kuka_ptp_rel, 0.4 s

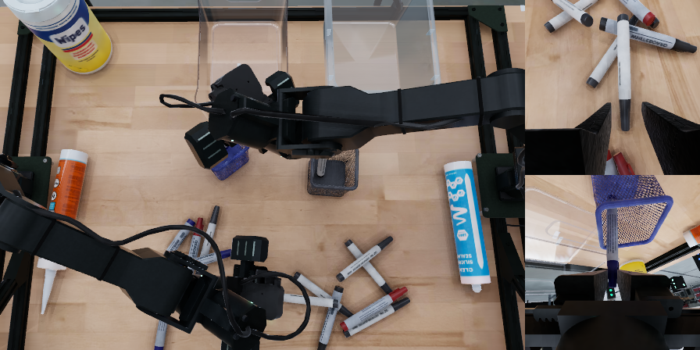R joints -2 118 93 -25 28 42, 102 70 142, 48 55 -68, -62 76 18, 12. L joints -26 119 76 -11 -14 -17, -196 -6 46, -7 -61 -79, -99 10 1, 27. Camera -147 8 773, 22 0 -98, -1 -100 0

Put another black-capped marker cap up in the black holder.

R: PTP_REL {A1 0.08, A2 -1.54, A3 0.24, A4 -1.90, A5 0.06, A6 0.33}
R: GRIP(27.0)
L: PTP_REL {A1 -0.08, A2 2.07, A3 -1.39, A4 3.62, A5 -0.05, A6 0.80}
L: GRIP(28.0)
